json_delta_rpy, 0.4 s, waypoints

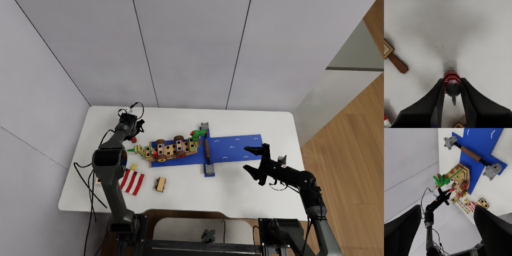R 233 -164 285, 56 66 -50, -64 -4 -76, 74. L 431 368 69, 16 20 -97, 75 -66 -1, 22. Camera -82 42 1089, 48 1 -88, 2 -100 0

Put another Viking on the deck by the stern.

{"right": {"position": {"x": 0.1, "y": 0.0, "z": -0.3}, "rotation": {"roll": 0.0, "pitch": 0.0, "yaw": 0.1}, "grip": 0.75}, "left": {"position": {"x": -44.7, "y": -74.8, "z": 91.0}, "rotation": {"roll": -5.2, "pitch": -2.9, "yaw": -19.2}, "grip": 0.09}}
